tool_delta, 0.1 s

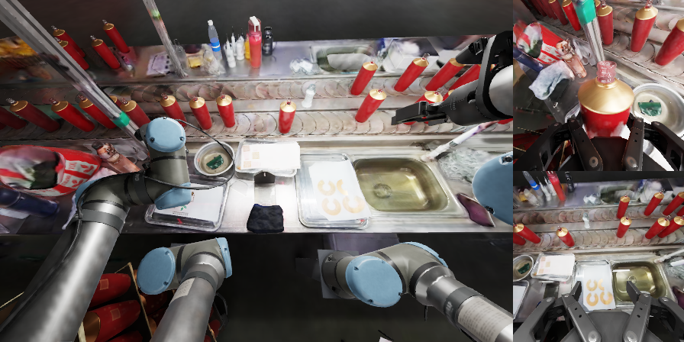R 384 336 305, 2 87 49, 100 0 -4, 87. L -349 537 308, -48 83 27, 72 21 66, 77. Camera 766, -3 89 45, 100 3 0

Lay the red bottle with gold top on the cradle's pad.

R500500500500500500501 L405579487482473528461
